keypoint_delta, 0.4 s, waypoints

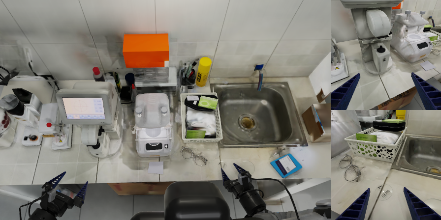R 309 1151 314, -36 28 89, 93 0 37, 66. L -357 987 223, 38 25 89, 92 -2 -38, 103. Camera 1196, 0 88 48, 100 -1 0

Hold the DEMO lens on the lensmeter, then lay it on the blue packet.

R492500506504500503496499500
